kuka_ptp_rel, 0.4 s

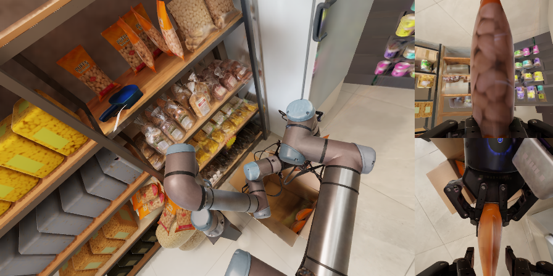R joints 109 -75 71 -98 -101 42, 588 36 1055, 27 -13 -95, 39 92 -1, 44. L joints 51 -81 132 -213 -76 -3, 583 39 985, 87 -41 -28, 43 90 1, 29. Camera 158 -98 1805, 18 60 -78, 69 -64 -34

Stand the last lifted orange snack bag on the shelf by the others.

R: PTP_REL {A1 0.00, A2 1.38, A3 -8.36, A4 6.96, A5 0.00, A6 0.00}
R: GRIP(43.7)
L: GRIP(28.7)
